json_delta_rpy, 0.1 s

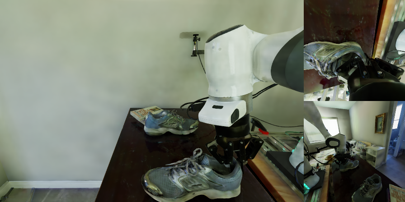R 279 63 85, -22 5 -97, -97 -2 22, 21. Camera 483 389 384, 6 -94 -33, -100 -7 1

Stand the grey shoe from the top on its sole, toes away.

{"arm": {"position": {"x": -0.1, "y": 0.2, "z": 0.5}, "grip": 0.00}}
